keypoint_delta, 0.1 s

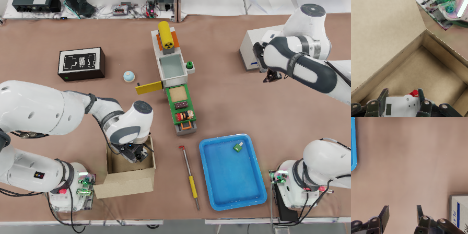R 383 800 497, 0 100 0, -19 0 98, 44. L -216 980 170, -28 90 -35, -80 -2 59, 46. Camera 1053, -1 94 35, 100 1 0

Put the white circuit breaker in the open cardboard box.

R500500500499500504501500496 L508529501536501470471499519
